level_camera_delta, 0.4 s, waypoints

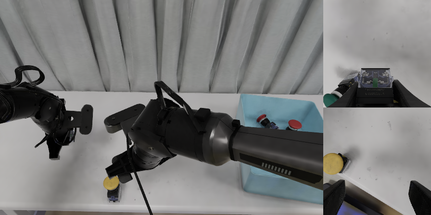R -38 415 289, -15 92 37, 86 -6 50, 77. L -272 478 419, -13 91 39, 9 40 -91, 36. Camera 556, 0 66 75, 100 -1 0

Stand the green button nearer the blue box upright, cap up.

R465510490495477501495 L465525475472512522464
